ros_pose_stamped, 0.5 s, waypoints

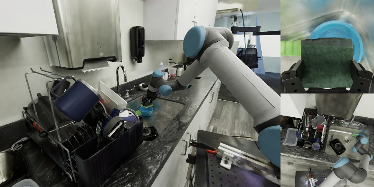R 773 -300 -31, 37 -14 -92, -33 -94 1, 63. Camera 242 564 432, 54 -77 -35, -82 -57 -1
pose: {position: {x: 0.7735, y: -0.3004, z: -0.0307}, orientation: {x: 0.966, y: -0.164, z: 0.196, w: 0.037}}
gripper: {position: 0.0633}

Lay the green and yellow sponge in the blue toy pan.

pose: {position: {x: 0.7786, y: -0.3214, z: -0.0421}, orientation: {x: 0.966, y: -0.168, z: 0.193, w: 0.037}}
gripper: {position: 0.0229}
